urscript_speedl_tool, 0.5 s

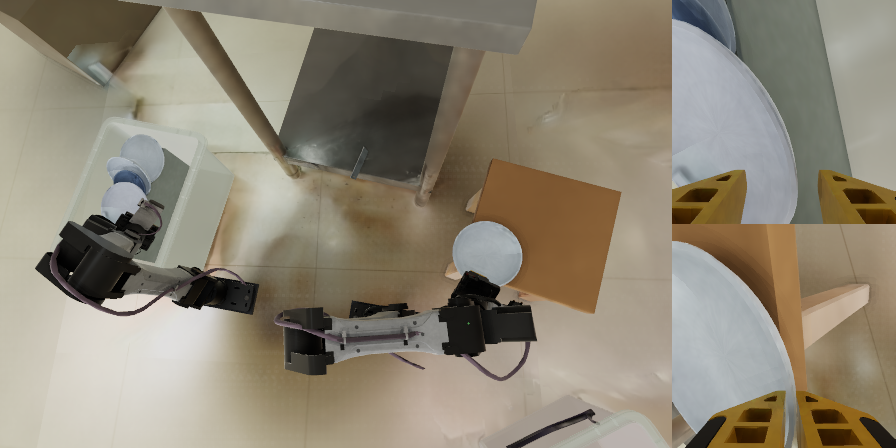R 184 801 58, 27 82 50, -37 57 -73, 3. L -698 929 249, -36 76 54, 70 60 -39, 36. Camera 1126, -13 96 23, 99 14 0

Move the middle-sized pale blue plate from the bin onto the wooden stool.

speedl(in_tool([0.000, 0.000, 0.001, -0.01, 0.00, 0.00]), a=5) # right
rq_move(201) # right
speedl(in_tool([-0.004, 0.002, 0.017, -0.01, 0.00, 0.00]), a=5) # left
rq_move(157) # left
